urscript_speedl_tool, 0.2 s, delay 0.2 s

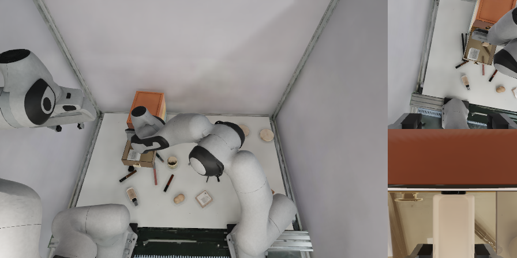R -231 1067 626, 0 100 0, 100 0 -9, 32. L -396 608 414, 0 100 0, 99 0 17, 58. Camera 1181, 2 83 56, 100 -2 0

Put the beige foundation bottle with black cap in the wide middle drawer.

speedl(in_tool([0.002, 0.001, -0.005, 0.00, 0.00, 0.00]), a=5) # right
rq_move(102) # right
speedl(in_tool([0.002, 0.000, 0.000, 0.00, 0.00, 0.00]), a=5) # left
rq_move(64) # left
